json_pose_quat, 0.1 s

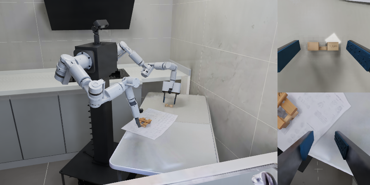R 409 -219 87, 21 14 -97, 55 -84 0, 41. L 504 329 45, -2 -40 -92, -100 4 1, 91. Camera 846 -1413 778, -32 88 -34, 94 34 0
{"right": {"position": [0.409, -0.219, 0.087], "rotation": [0.037, -0.951, -0.283, -0.121], "gripper": 0.041}, "left": {"position": [0.504, 0.329, 0.045], "rotation": [0.150, 0.678, -0.706, 0.140], "gripper": 0.091}}

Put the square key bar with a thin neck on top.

{"right": {"gripper": 0.040}, "left": {"position": [0.504, 0.329, 0.042], "rotation": [0.148, 0.677, -0.707, 0.139], "gripper": 0.090}}
